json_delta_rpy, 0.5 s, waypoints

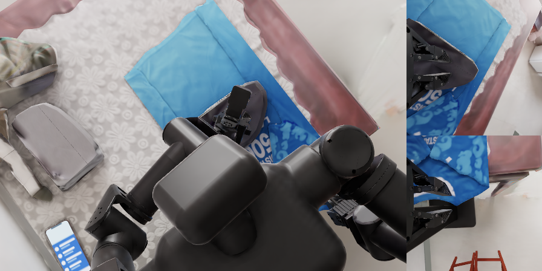R -140 -280 54, 0 0 -100, -100 5 0, 36. L 227 -230 87, 22 -45 -87, -86 -51 5, 28. Camera 54 25 1505, 13 -10 -99, -60 -80 0

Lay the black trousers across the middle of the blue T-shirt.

{"right": {"position": {"x": 0.0, "y": 0.1, "z": 0.0}}, "left": {"position": {"x": 1.7, "y": -0.2, "z": 2.2}, "rotation": {"roll": -0.1, "pitch": -0.5, "yaw": 0.0}, "grip": 0.35}}
